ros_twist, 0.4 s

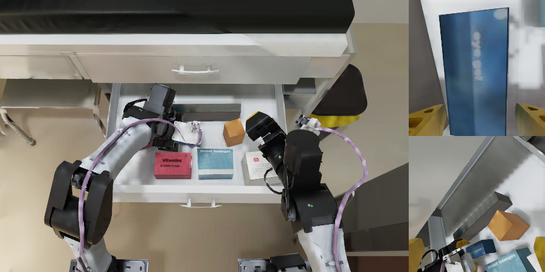R 325 -178 244, 83 17 -53, -32 -63 -71, 93. L 392 51 54, 22 -29 -93, -95 13 -27, 57. Camera 48 -24 920, 36 -1 -93, 0 -100 1

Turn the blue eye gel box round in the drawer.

right_twist: {linear: {x: 0.000, y: 0.000, z: 0.000}, angular: {x: 0.00, y: 0.00, z: 0.00}}
right_gripper: {position: 0.074}
left_twist: {linear: {x: 0.001, y: 0.000, z: 0.000}, angular: {x: 0.00, y: 0.00, z: 0.00}}
left_gripper: {position: 0.000}
